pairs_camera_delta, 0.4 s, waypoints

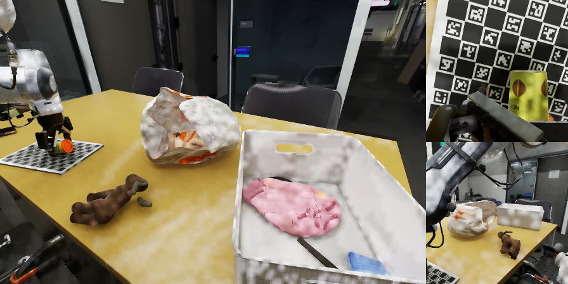R -573 27 797, -7 85 52, 2 -52 86, 82. Camera 409, -2 -88 -47

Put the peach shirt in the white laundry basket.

position x=+26 y=-82 z=-52 rotation rx=-0.3 ry=+0.3 rz=-0.3 grip=-1
